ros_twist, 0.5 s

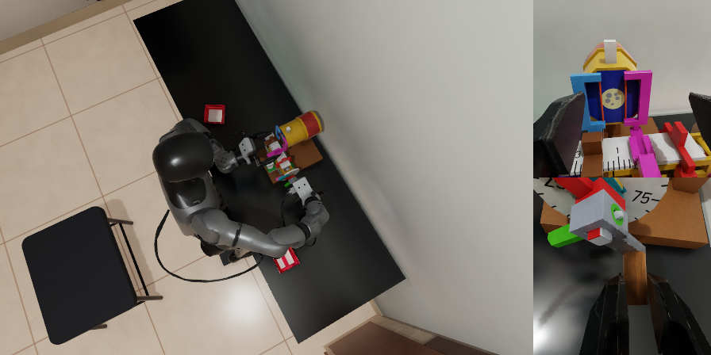R 340 -102 73, 16 72 -68, 97 2 25, 16. L 291 48 189, 99 -9 6, -9 -100 0, 79. Camera 87 -322 1257, 12 25 -96, 90 -44 0

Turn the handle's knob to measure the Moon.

right_twist: {linear: {x: -0.010, y: 0.001, z: -0.008}, angular: {x: 0.00, y: 0.00, z: 0.00}}
right_gripper: {position: 0.000}
left_twist: {linear: {x: 0.000, y: 0.000, z: 0.000}, angular: {x: 0.00, y: 0.00, z: 0.00}}
left_gripper: {position: 0.079}
